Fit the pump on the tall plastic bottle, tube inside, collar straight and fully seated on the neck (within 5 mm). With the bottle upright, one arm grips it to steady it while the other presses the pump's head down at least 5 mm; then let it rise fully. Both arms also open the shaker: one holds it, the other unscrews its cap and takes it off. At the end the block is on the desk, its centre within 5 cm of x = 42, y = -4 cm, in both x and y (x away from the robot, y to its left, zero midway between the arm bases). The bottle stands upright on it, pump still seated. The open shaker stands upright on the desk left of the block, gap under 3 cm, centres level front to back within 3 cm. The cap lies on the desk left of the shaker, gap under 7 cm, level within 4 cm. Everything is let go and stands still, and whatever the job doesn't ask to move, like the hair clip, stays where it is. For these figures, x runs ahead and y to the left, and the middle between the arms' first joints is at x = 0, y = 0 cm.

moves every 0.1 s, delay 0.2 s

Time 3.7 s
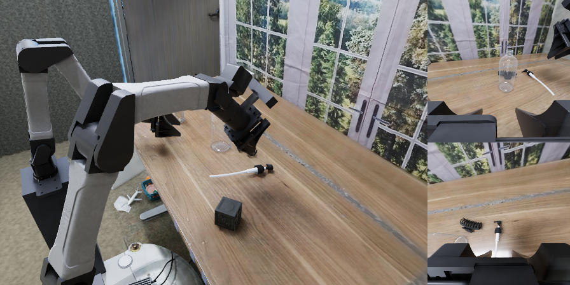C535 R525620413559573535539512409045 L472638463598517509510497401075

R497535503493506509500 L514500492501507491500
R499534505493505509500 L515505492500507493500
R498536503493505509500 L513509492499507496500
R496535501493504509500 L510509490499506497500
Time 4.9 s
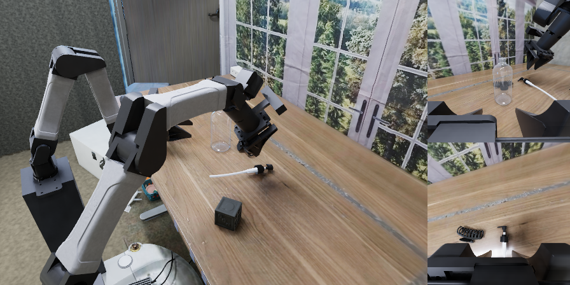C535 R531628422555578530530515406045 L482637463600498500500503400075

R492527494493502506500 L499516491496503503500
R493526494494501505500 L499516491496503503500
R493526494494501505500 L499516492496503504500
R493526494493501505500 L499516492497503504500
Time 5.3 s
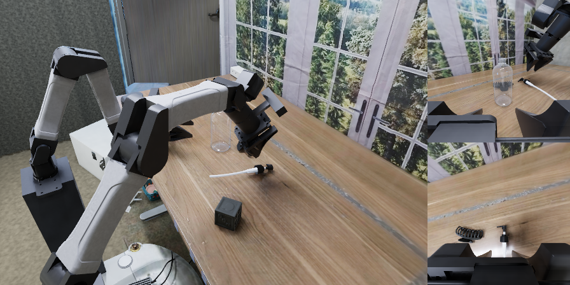C535 R531630422554579530530515406045 L483637463600498500500503400075

R493526494493501505500 L499516492497503504500
R493526494494501505500 L499516492496503504500
R493526494494501505500 L499516492496503504500
R493526494493501505500 L499516491497503504500
R493526494493501505500 L499516491497503504500
R493526494494501505500 L499516492497503504500
R493526494494501505500 L499516492496503504500
R493526494494501505500 L499516492496503504500
R493526494493501505500 L499516492497503504500
R493526494493501505500 L499516492497503504500
R493525494494501505500 L499516492497503504500
R493522495494501505500 L499516492497503504500
R494519495495501504500 L499516492496503504500
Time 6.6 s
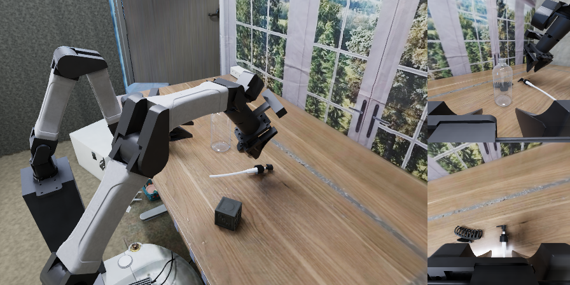C535 R531631422554579529529514405045 L483637463600498500500503400075

R494519495495501504500 L499515493497503504500
R494518496495501504500 L499512494497502503500
R494518496495501504500 L499508496498501502500
R494518496495501503500 L499508496498501502500
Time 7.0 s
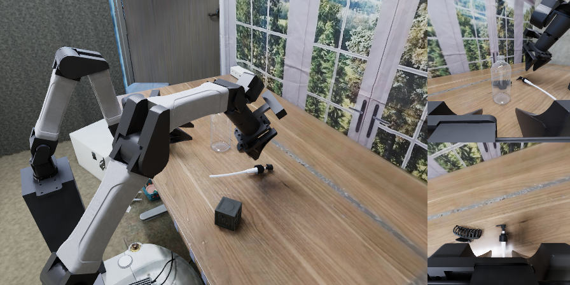C535 R531631421553580528529514405045 L483639462600499498498502400075

R495517496495501503500 L499508497498501502500
R495517496496500503500 L499508497498501502500
R495517497496500503500 L499508497498501502500
R497521497495500503500 L504509496498501502500
R498524498494500503500 L509509496498501502500
R503533501493501503500 L522509495
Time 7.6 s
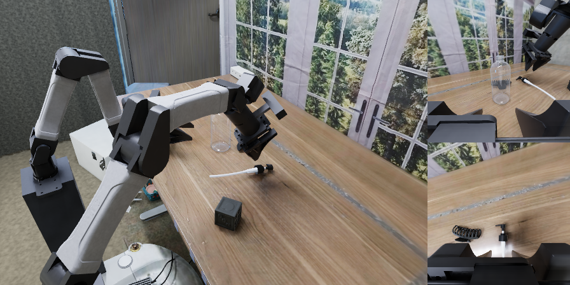C535 R531632421553580528529514405045 L483639461600499497497502400075

R508540503492501502500 L531509495
R510543502493500502500 L537512496497499503500
R509542500493500503500 L535517499496497505500
R507532498494500502500 L522520503495496506500
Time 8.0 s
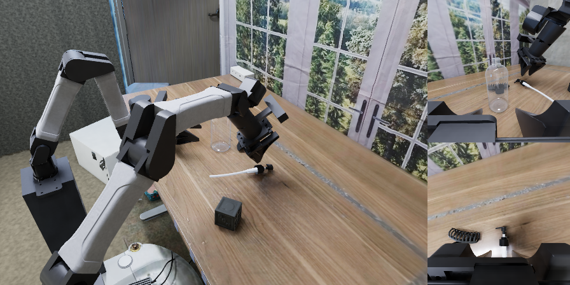C535 R533637423554580526528512405045 L491638458600496493493504400075

R508524499496500501500 L517521505496495507500
R505519497496499501500 L515521506496495507500
R506519497496499501500 L516520505496495506500
R504519497495499501500 L512518504497496506500
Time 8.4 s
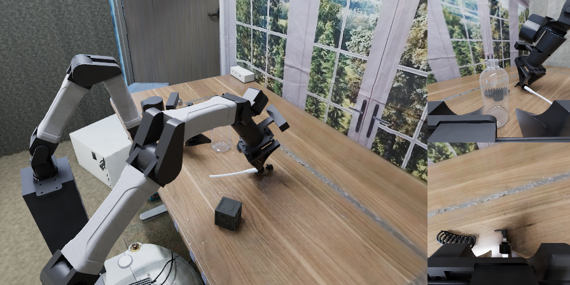C535 R535644425553581525528511405045 L500639457600496492492503400075

R502520495495499502500 L509518504497496506500
R501520493495499502500 L507518505497496506500
R500520492494499502500 L508517504497496506500
R500520492494499502500 L508517504497496506500
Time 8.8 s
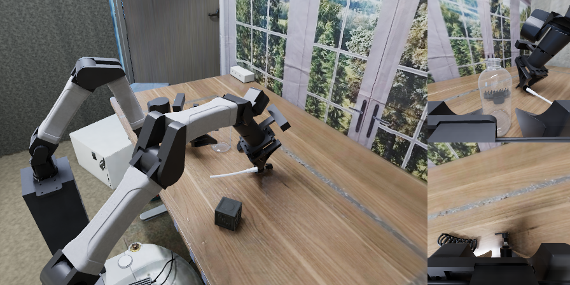C535 R536645427554580526528512405045 L505640457600496493493503400075

R501520492494499502500 L506517503497496506500
R501520492495499502500 L506517504497496506500
R500519492495499502500 L505518504497497506500
R500518492495499502500 L503517504497497506500
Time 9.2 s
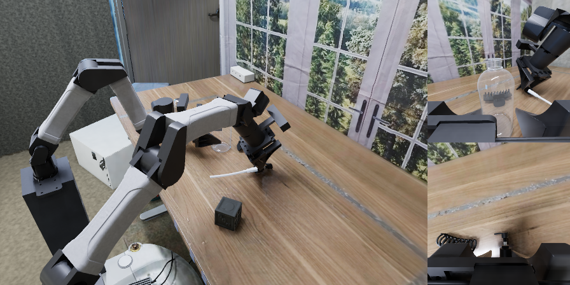C535 R536645427553581525528511405045 L508640457600496493493503400075

R500518492495500502500 L501517504497497505500
R500518492495500502500 L499516503497497505500
R500518492495500502500 L499516503497497505500
R500518492495500502500 L499514503497497505500
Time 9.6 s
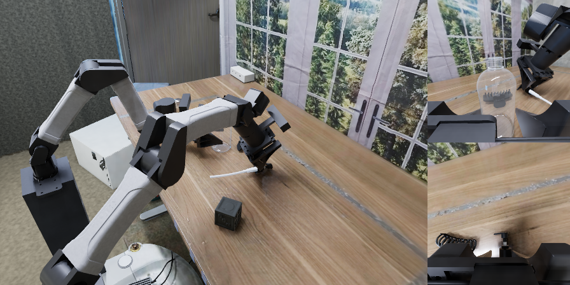C535 R536645427553581525528511405045 L509641457600496493493503400075

R500518492495500502500 L499513503498497505500
R500517493495500502500 L499513503498497505500
R500513493496499502500 L499513503498497505500
R500507495497499501500 L499513503498497505500
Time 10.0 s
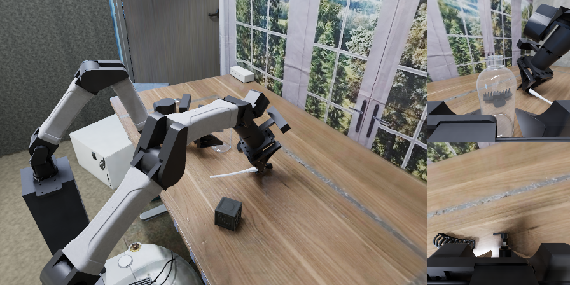C535 R536647426553581524528510405045 L509641457600497493493502400075

R501499496 L499513504498497504500
R501497497 L499511503498497504500
R501497497 L500510503498497503500
R501498498 L499510503498497503500
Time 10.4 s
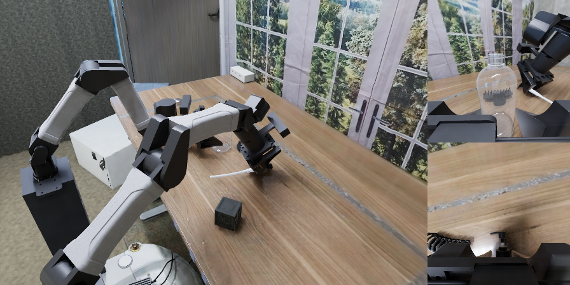C535 R536650425552582522529508405045 L509642458600498494494502400075

R501497498 L499510503498498503500
R500497498 L499509502498498503500
R501497498 L499510502498498503500
R501497498 L499510502498498503500
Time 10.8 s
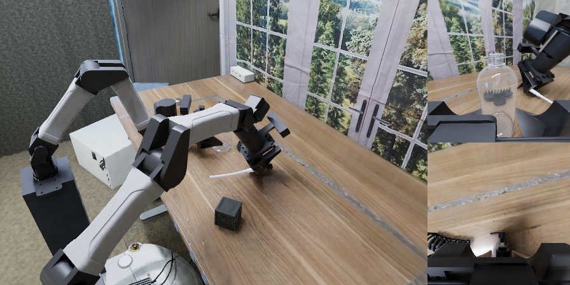C535 R536650425552583522529508405045 L509642458600498494494502400075

R501497498 L499510502498498503500
R501497498 L499510502498498503500
R501498498 L499510502498498503500
R501498498 L499509502499498503500
R500499498 L500506502
L500503501
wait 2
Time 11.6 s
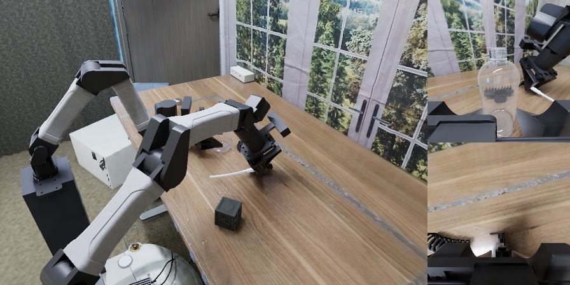C535 R537650425552582522529508405045 L509644458600500496496500400075

hold
R499499499500500501464
R499499499500500501464
R500499499500500501477
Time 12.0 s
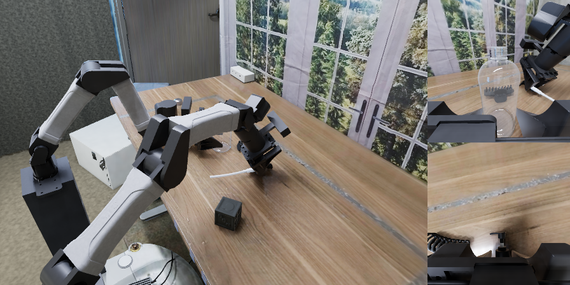C535 R537650425552582522529507405039 L509645458600501496496500400075

R500499499500500500483
R500499500500500500483
R500499500500500500483
R498495500
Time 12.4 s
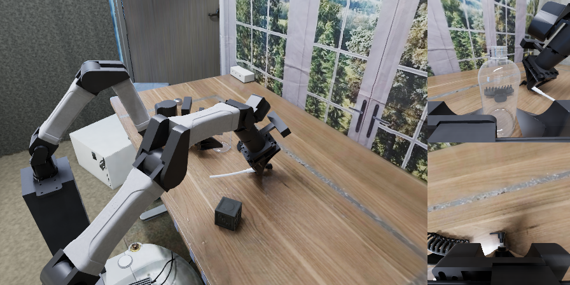C535 R536650425552583522529507404027 L509645458600501496496500400075

R497491499
R489485495
R480480490
R468481483
R463480481
R470480489505501497490
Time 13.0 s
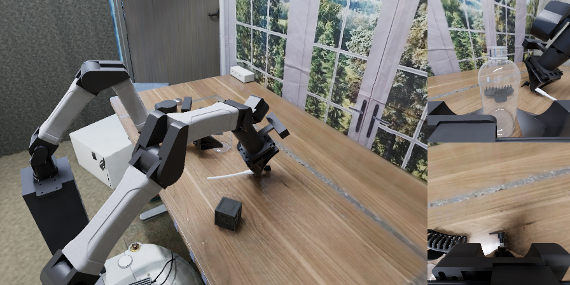C535 R533650421550584519528505404027 L509645458600501496496500400075

R471482497507500496490
R472484500509501495490
R478489502509501495490
R485495505508501496490
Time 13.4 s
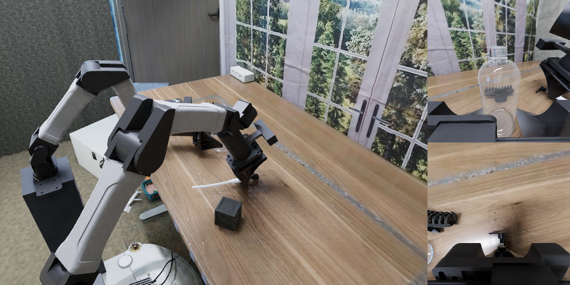C535 R523650412548586516529502404027 L509645458600501496496500400075

R495496510508501496490
R496498511507501497490
R496498510506501498490
R494499508505501499490
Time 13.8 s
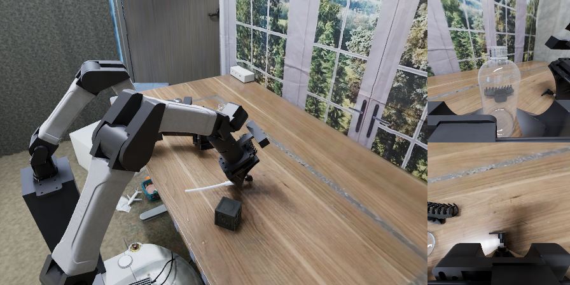C535 R519650410551584518529503404027 L509645458600501496496500400075

R493499507504501500520
R492499506504501500520
R492499506504501500517
R493498507504501500500
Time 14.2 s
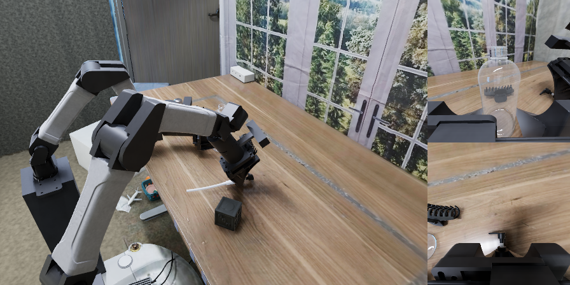C535 R520650411552583519529504404038 L509645458600501496496500400075

R494495508504501499500
R494495508505501499500
R494495508504501500500
R494495508504500500500
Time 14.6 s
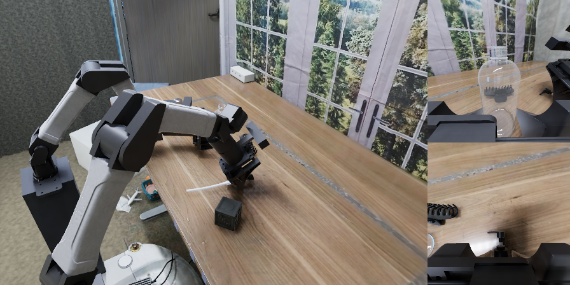C535 R519651410551584518528504404045 L509645458600501496496500400075

R491492507504500499500
R489488506504500499500
R485479504504500501500
R480471502504500503500
R481463501502500510500
R483457502502499515500
R489453506502499519500
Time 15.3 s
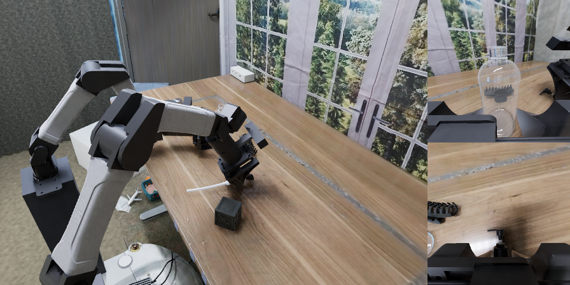C535 R518650409550585516528502404045 L509645458600501496496500400075

R489465505500498524500
R485490494496499525500
R477508486493498526500
R471514484492498521500
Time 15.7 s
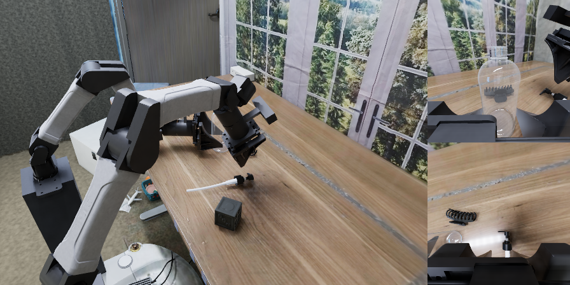C535 R521632415543588522529509405045 L509645458600501496496500400075

R474508492496498515500
R480502497499498510500
R486499502501499506500
R490498506502499504500
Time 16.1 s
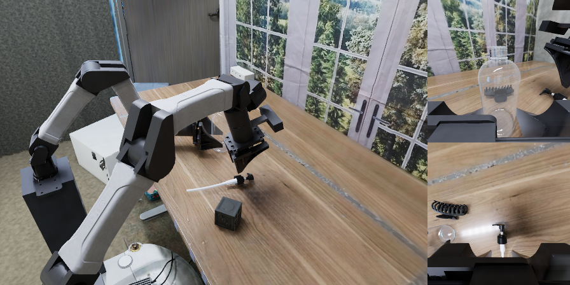C535 R517635410528595514528506404045 L509645458600501496496500400075

R492498507503499503500
R493498507503499503500
R494498507503499503500
R493498507503499503500
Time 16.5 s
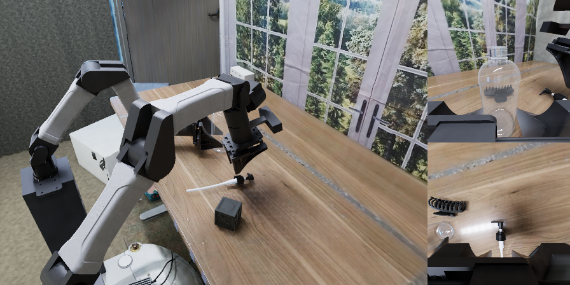C535 R516635409526596513528505404045 L509645458600501496496500400075

R494499508504499503500
R493500508503499503500
R493500508503499503500
R493500508503499503500
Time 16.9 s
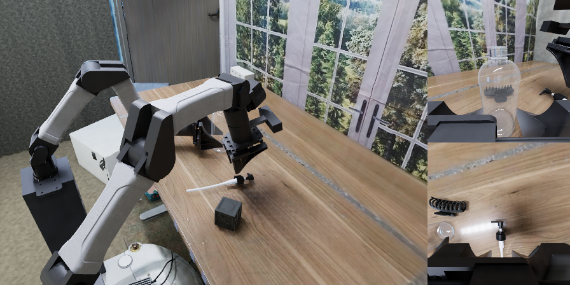C535 R516635409526596513528505404045 L509645458600501496496500400075

R494500507503499503500
R494500507503499503500
R494500508503499503500
R493500508503499503500
R493500508503499503500
R493500507503499503500
R493500507503499503500
R493500507503499503500
R493500508503499503500
R493500507503499503500
R495500506503499502500
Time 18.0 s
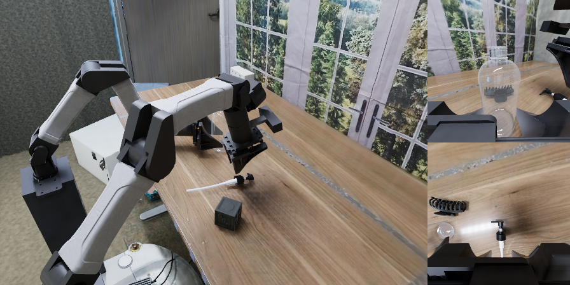C535 R516635409526596513528506404045 L509645458600501496496500400075

R496500505503500502500
R496500505502500502500
R498504505502499502500
R499507504501499503500
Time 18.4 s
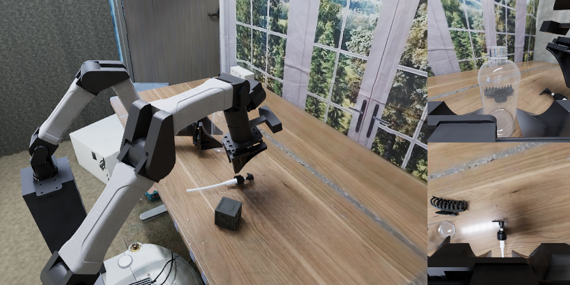C535 R516635409525596514528506404045 L509645458600501496496500400075

R503517503500498503500
R507525503500497504500
R506521502500498503500
R508519504
R508514507503499500500
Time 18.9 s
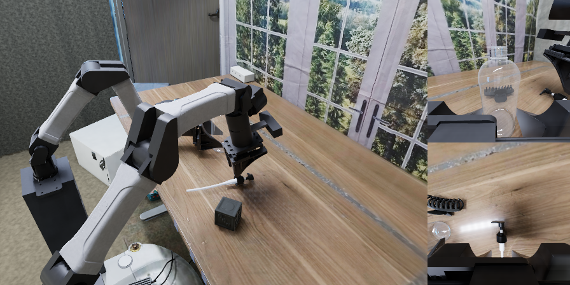C535 R516640409522597511529505404045 L509645458600501496496500400075

R508512510504498499500
R506514510504498500500
R505515509503499500500
R505514508503499500500
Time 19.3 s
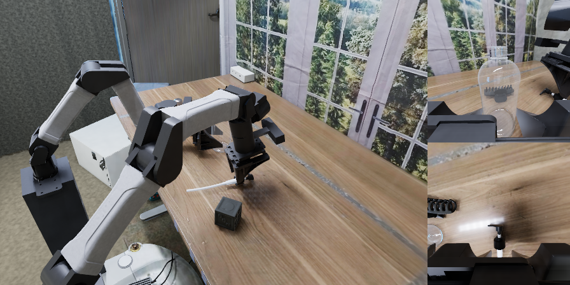C535 R518644409521597511529504404045 L509645458600501496496500400075

R505515507503499500500
R504516507503499501500
R503515506
R502515505
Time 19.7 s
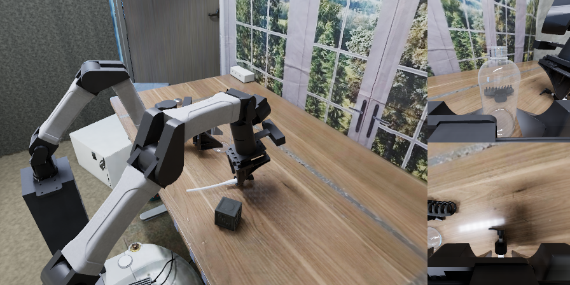C535 R519646410522597512530505405045 L509645458600501496496500400075

R502514505
R502511505
R501510505
R500510504
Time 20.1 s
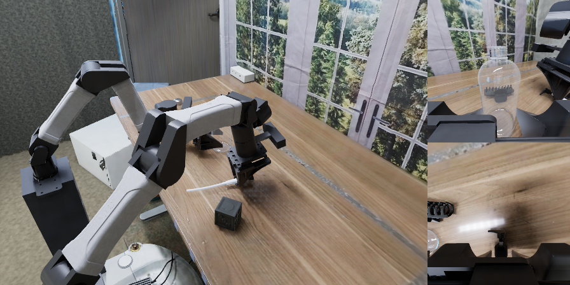C535 R519648410522597512530505405045 L509645458600501496496500400075

R500510503
R500510503
R500510503
R500510503
R500510503
R500510503
R500510503
R500510503
R499509503
